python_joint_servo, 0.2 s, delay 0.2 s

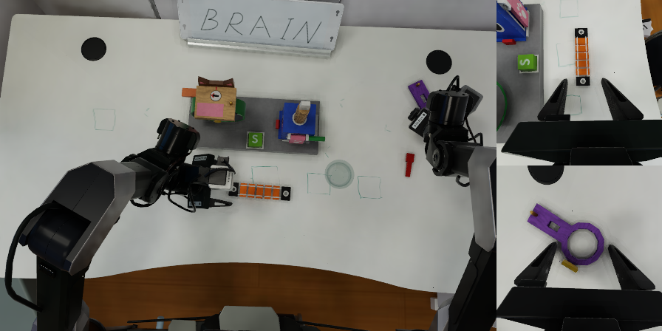R joints -2 131 -64 -14 -17 27, 464 -394 16, 48 -32 -82, -55 -84 0, 97. L joints -26 127 -57 -5 -38 61, 303 61 41, -5 -70 -71, -100 6 1, 65. Camera 195 14 951, 17 1 -99, 3 -100 0
right.servo_j([-0.027, 2.284, -1.114, -0.250, -0.297, 0.474])
right.gripper.move(0.097)
left.servo_j([-0.454, 2.221, -1.000, -0.095, -0.660, 1.060])
left.gripper.move(0.065)

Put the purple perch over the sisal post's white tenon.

right.servo_j([-0.026, 2.284, -1.111, -0.256, -0.294, 0.468])
right.gripper.move(0.056)
